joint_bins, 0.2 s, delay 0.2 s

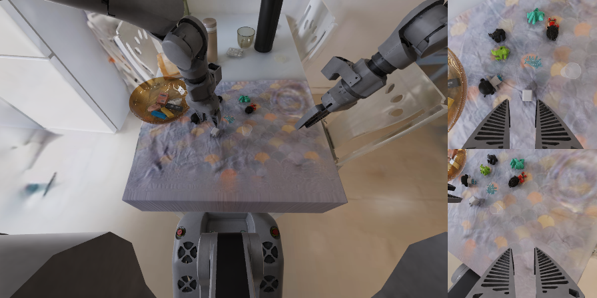R joints 20 -76 -72 -104 112 -79 -9, 435 -253 141, 3 35 -94, 40 -86 -31, 43. L joints -54 34 125 -102 -143 38 41, 491 74 90, 16 -8 -98, -48 -88 0, 52. Base. Head 0 60. Camera 50 26 633, 51 -1 -86, 0 -100 0

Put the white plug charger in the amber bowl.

128 128 128 128 128 128 128 94 128 128 128 128 128 128 128 113 128 128 128 128 128
